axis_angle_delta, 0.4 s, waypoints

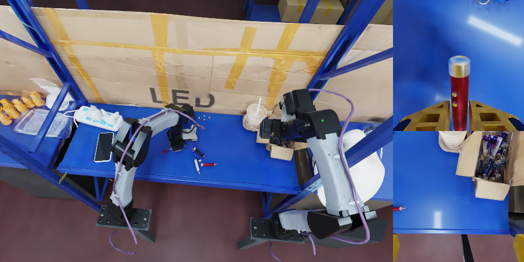R 273 -253 313, 44 1 -90, 0 -100 -1, 93. L 328 135 45, -8 4 -100, -92 -39 6, 12. Camera -158 23 967, 53 2 -85, 7 -100 2

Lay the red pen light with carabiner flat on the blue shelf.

right position: 0.0 0.0 0.0
left position: 1.3 3.1 0.0; rotation: -0.12 -0.16 -0.98 24.7; gripper: 0.0
